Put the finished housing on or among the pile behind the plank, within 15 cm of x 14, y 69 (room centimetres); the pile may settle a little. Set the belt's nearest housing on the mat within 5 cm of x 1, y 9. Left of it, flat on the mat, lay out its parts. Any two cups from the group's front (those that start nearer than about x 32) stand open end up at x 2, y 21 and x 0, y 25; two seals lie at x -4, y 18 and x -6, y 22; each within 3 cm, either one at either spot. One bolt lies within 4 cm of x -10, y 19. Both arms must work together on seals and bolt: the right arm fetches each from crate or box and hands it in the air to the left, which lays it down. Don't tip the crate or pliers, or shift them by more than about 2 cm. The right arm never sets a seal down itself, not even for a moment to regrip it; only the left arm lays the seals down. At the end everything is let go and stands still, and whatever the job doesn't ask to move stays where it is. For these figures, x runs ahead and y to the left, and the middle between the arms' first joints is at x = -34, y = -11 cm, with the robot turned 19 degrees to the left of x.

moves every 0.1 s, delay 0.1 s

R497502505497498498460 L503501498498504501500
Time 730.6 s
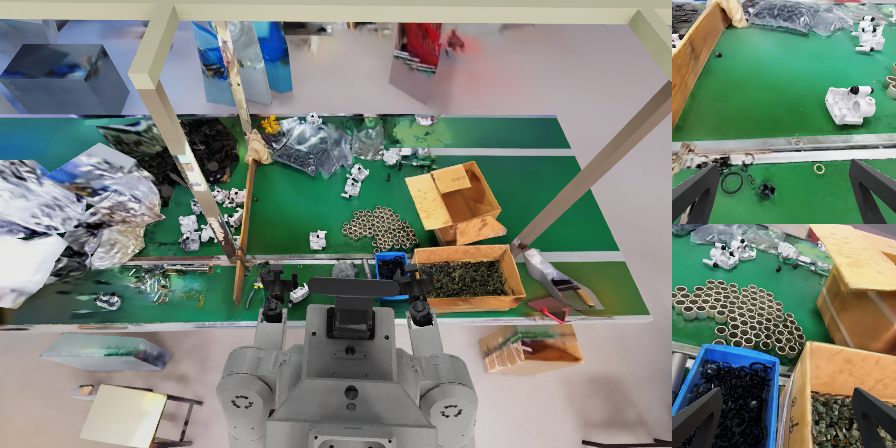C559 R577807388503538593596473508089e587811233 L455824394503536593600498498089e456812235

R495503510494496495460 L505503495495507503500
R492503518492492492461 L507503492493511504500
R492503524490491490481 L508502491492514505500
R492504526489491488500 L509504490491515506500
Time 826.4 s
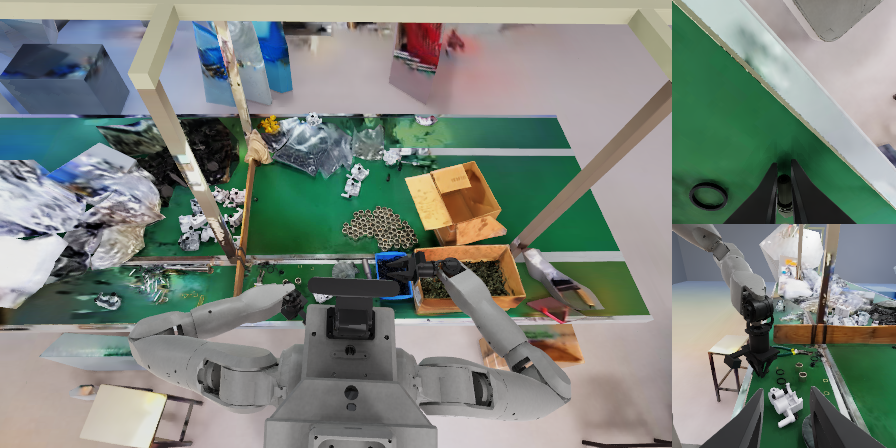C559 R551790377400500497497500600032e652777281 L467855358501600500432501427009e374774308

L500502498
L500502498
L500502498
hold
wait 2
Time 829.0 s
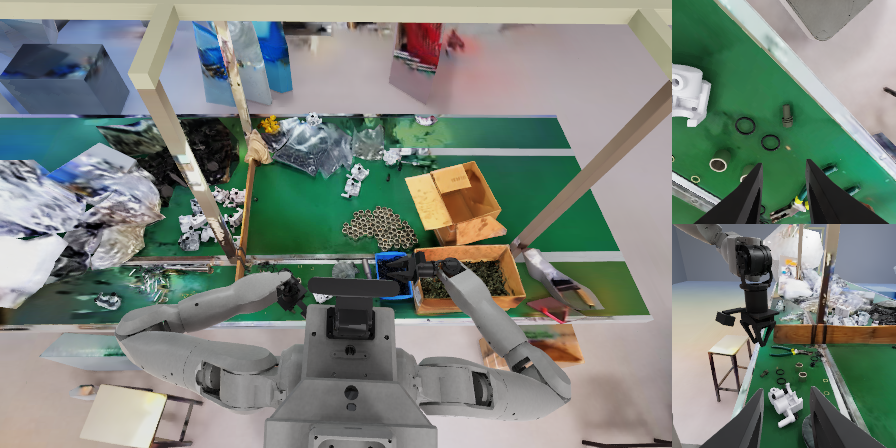C559 R551790377400500497497500600032e652777281 L468826357501600501430501428029e369765311

L498499499
hold
hold
hold
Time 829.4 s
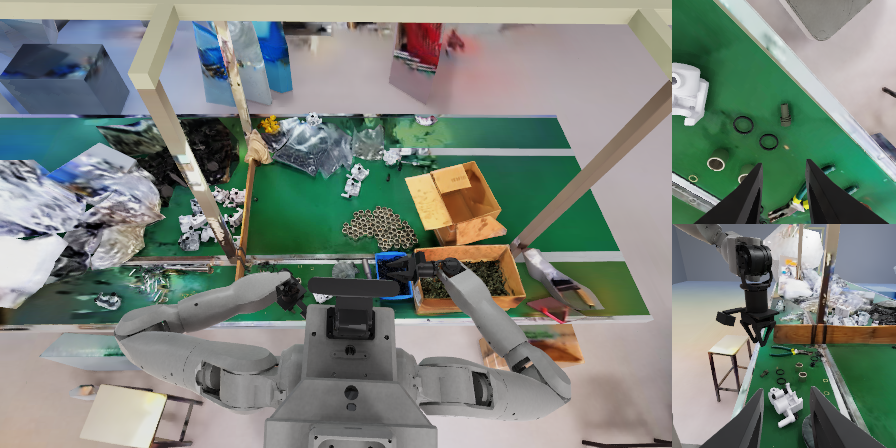C559 R551790377400500497497500600032e652777281 L467826357501600500431501428029e369764311

hold
hold
hold
hold
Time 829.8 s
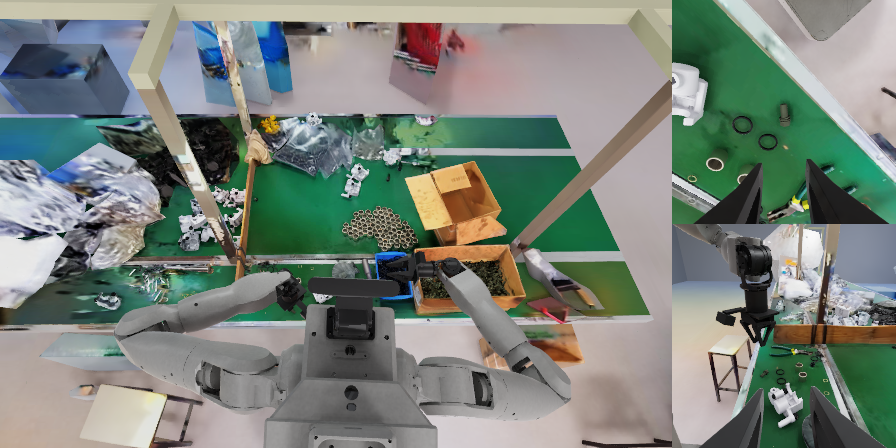C559 R551790377400500497497500600032e652777281 L467826357501600500431501428029e369764311

hold
hold
hold
hold
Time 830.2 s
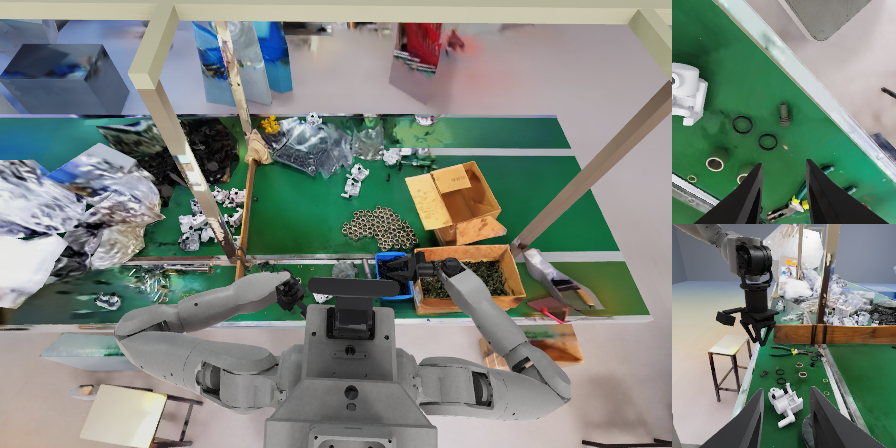C559 R551790377400500497497500600032e652777281 L467826357501600500431501428029e369764311

hold
hold
hold
hold
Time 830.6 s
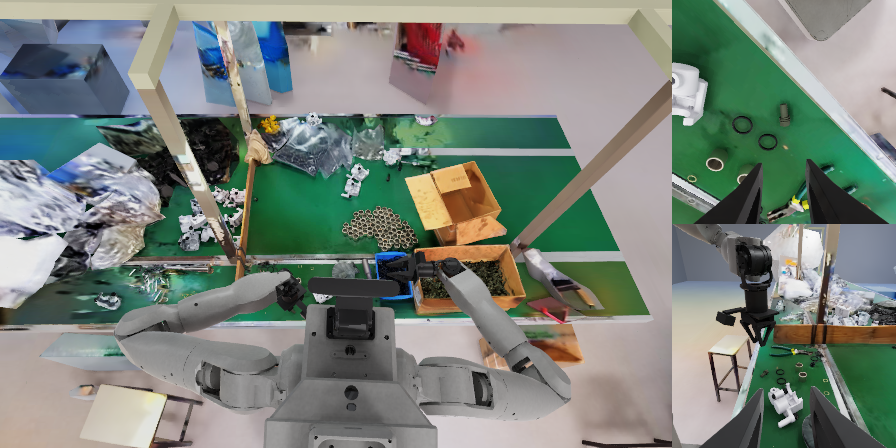C559 R551790377400500497497500600032e652777281 L467826357501600500431501428029e369764311

done
